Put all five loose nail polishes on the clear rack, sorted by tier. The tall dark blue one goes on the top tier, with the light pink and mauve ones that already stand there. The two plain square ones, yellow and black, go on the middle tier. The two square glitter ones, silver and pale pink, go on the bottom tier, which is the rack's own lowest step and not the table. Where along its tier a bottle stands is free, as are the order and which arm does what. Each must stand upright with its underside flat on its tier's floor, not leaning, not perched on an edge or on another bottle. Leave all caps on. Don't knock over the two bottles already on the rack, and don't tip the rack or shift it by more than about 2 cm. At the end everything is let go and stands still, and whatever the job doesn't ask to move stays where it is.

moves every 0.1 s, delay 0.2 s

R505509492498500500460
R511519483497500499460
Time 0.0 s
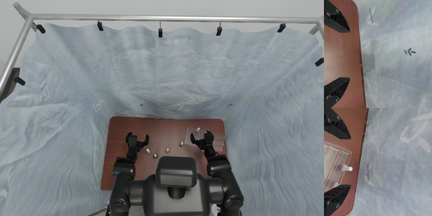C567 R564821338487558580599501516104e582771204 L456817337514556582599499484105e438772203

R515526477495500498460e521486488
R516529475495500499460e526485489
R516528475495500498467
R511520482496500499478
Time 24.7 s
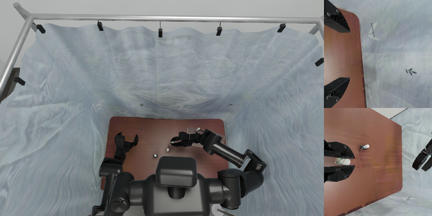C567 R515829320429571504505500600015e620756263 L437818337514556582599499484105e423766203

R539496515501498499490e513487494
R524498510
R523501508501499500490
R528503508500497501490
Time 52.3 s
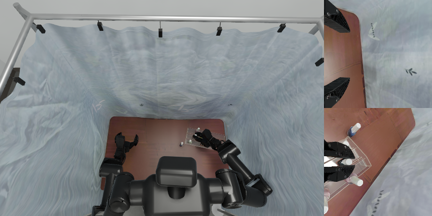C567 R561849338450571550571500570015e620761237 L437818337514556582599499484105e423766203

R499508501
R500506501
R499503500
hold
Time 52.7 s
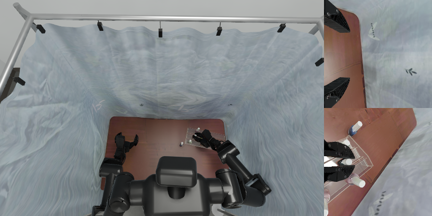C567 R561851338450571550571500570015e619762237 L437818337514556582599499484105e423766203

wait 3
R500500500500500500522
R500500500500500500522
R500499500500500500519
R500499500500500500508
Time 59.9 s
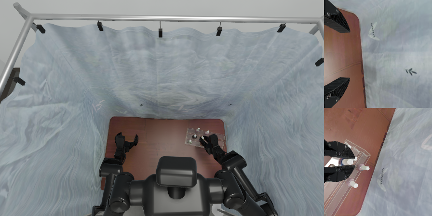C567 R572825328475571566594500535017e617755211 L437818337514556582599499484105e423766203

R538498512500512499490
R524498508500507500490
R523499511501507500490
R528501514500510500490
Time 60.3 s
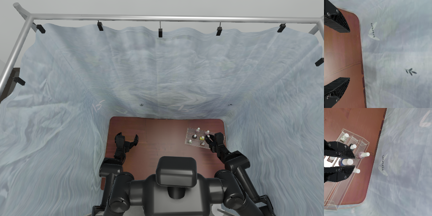C567 R583825331484571569597500523017e614756210 L437818337514556582599499484105e423766203

R532501515500511500490
R522499512501507500490
R516504509500506500490
R514508508500505500490
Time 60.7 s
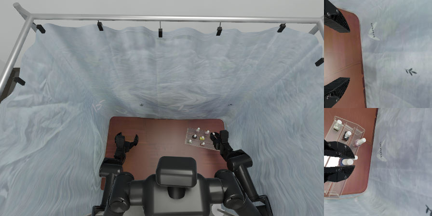C567 R593825336492571570599500511017e612759212 L437818337514556582599499484105e423766203

R511508507500504500490
R508507506500504500490
R507505505500503500490
R506505504500502500490
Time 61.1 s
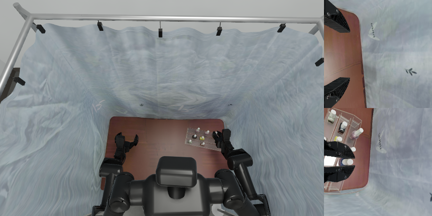C567 R598829338497571571600500505017e611761214 L437818337514556582599499484105e423766203

R506504504500502500490
R505504504500502500490
R505504504500502500490e494506502
R504503503500502500490e494506502
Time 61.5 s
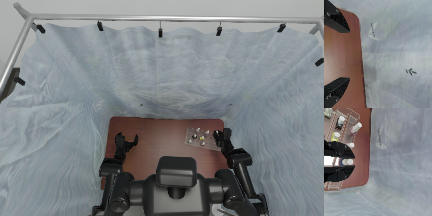C567 R600831340499571571600500502017e610763215 L437818337514556582599499484105e423766203

R502501502
R502500501
hold
hold
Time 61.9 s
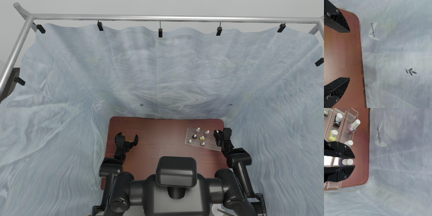C567 R601831341500571571600500500017e608765216 L437818337514556582599499484105e423766203

R501508500
R502514501
R499516500
R499513500
R499510500
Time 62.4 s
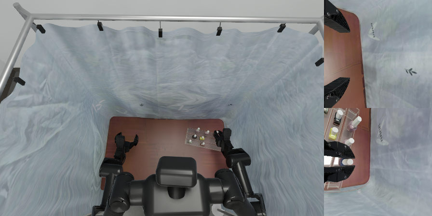C567 R602836341500571571600500500017e608765216 L437818337514556582599499484105e423766203

R499509500
R499507501
R499507500
R500507501
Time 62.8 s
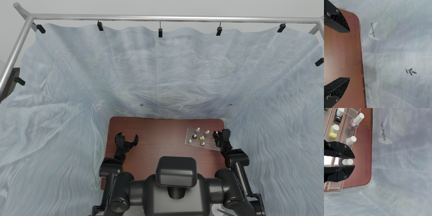C567 R602839341500571570600500500017e607766217 L437818337514556582599499484105e423766203

R500506500
R499503500
hold
hold
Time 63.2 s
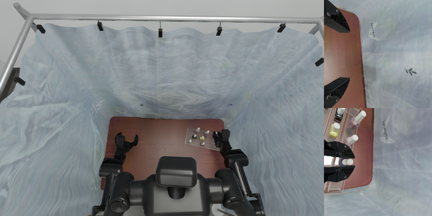C567 R602842341500571570600500500017e607766217 L437818337514556582599499484105e423766203

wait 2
R500500501500500500521
R500500501500500500521
R500499500500500500518
R500500499500500500508
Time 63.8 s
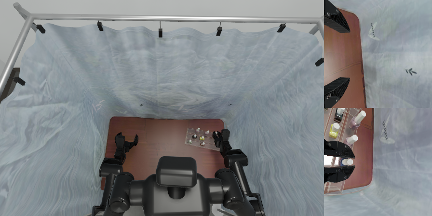C567 R602841341500571571600500500032e607766217 L437818337514556582599499484105e423766203

R500492499501499500500
R500485499502498500500
R499473500503496500500
R498466499503495500500
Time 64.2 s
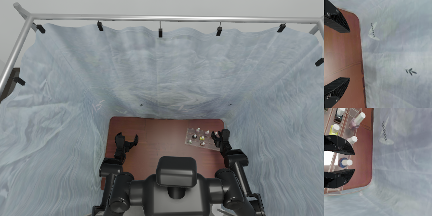C567 R601839341499570572600500501036e608765216 L437818337514556582599499484105e423766203

R483465497504495499500
R468469494504496500500
R461482492503496501500
R461492492502496501500
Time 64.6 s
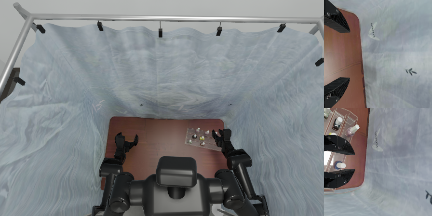C567 R595825341495566575600499508036e610762213 L437818337514556582599499484105e423766203

R465496493501496500500
R465496494502496501500
R466498493502496501500
R468500493502497501500
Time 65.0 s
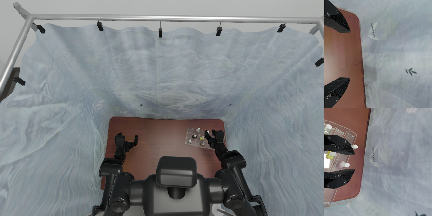C567 R581822339490563577599499513036e607762210 L437818337514556582599499484105e423766203

R479500496
R482498496500498501500
R484495497
R485495498501499500500e494503498
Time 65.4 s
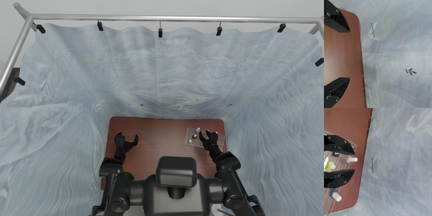C567 R571822337487562577599500516036e605763209 L437818337514556582599499484105e423766203

R488496499
R489497498501499500500
R491497499
R492497499
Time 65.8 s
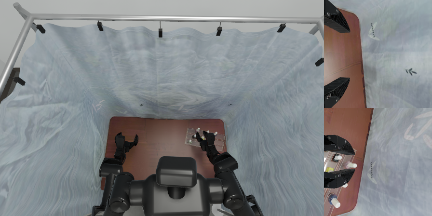C567 R566821336486561578598499517036e604764209 L437818337514556582599499484105e423766203

R492497499501499501500
R492497499
R495499499
R498500499
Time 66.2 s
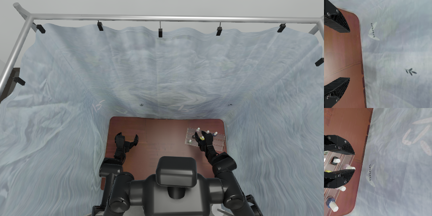C567 R563820336485560579598500519036e603764209 L437818337514556582599499484105e423766203

hold
hold
hold
hold
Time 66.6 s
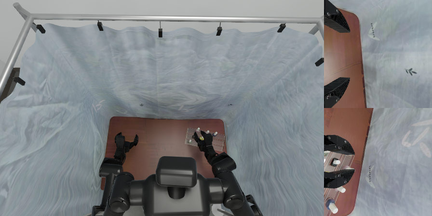C567 R563820336485560579598500519036e603765209 L437818337514556582599499484105e423766203

hold
hold
hold
hold
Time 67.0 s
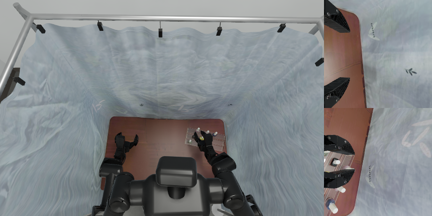C567 R562819336485560579598500519036e603765209 L437818337514556582599499484105e423766203

hold
hold
hold
hold
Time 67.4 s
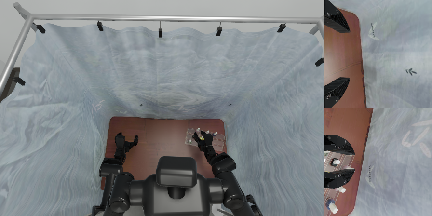C567 R562819336485560579598500519036e603765209 L437818337514556582599499484105e423766203

hold
hold
hold
hold
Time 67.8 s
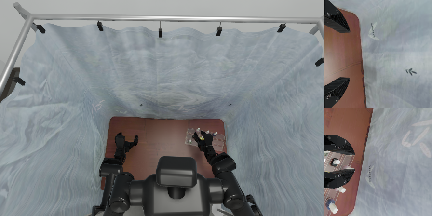C567 R562819336485560579598500519036e603765209 L437818337514556582599499484105e423766203

done
